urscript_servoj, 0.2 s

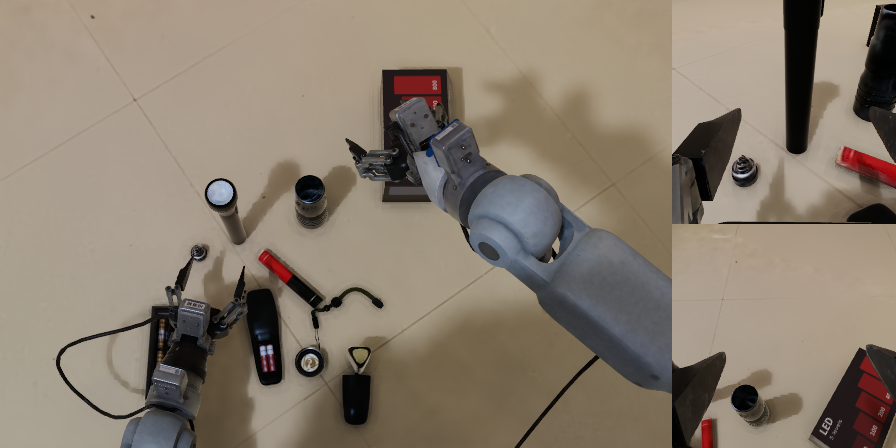R joints -43 38 -9 114 61 -39 16, 538 -129 373, 69 39 -61, 49 -87 0, 91. L joints 78 -73 -8 -72 -11 -24 0, 435 122 116, 91 -32 -26, -33 -94 1, 80. Camera 97 -21 1460, 27 -3 -96, -12 -99 0
servoj([-0.7495, 0.6619, -0.1504, 1.9928, 1.0617, -0.6774, 0.2772]) # right
rq_move(27) # right
servoj([1.3676, -1.2688, -0.1349, -1.2604, -0.1997, -0.4229, -0.0046]) # left
rq_move(54) # left

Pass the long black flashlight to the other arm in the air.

servoj([-0.6976, 0.6547, -0.1953, 1.9807, 1.0989, -0.6737, 0.2851]) # right
rq_move(28) # right
servoj([1.3474, -1.2609, -0.1094, -1.2467, -0.2088, -0.4265, -0.0164]) # left
